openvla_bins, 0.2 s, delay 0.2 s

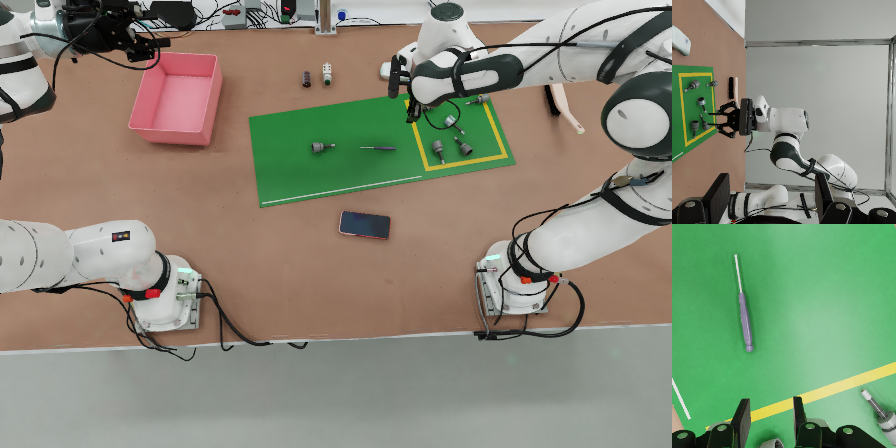R 234 -341 1026, -1 31 95, 14 -94 31, 34. L -380 -422 708, 98 -14 13, 8 -32 -94, 64. Camera 1018, 1 -31 -95

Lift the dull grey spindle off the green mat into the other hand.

119 136 139 129 127 129 98 133 132 126 130 139 124 184
